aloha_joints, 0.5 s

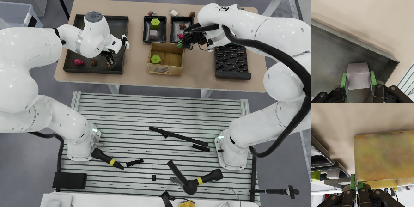R joints 15 -1 10 -136 61 140 74, 471 -95 93, 5 64 -77, -100 8 0, 4. L joints -26 -16 6 -155 5 139 39, 372 280 36, 0 0 -100, -88 -47 0, 41. Camera -203 7 988, 34 1 -94, 5 -100 0
[-0.448, -0.288, 0.103, -2.706, 0.080, 2.423, 0.677, 0.50, 0.255, -0.020, 0.181, -2.373, 1.058, 2.442, 1.291, 0.04]

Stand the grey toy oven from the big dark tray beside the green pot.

[-0.451, -0.381, 0.102, -2.657, 0.080, 2.282, 0.679, 0.36, 0.255, -0.020, 0.181, -2.373, 1.058, 2.442, 1.291, 0.00]
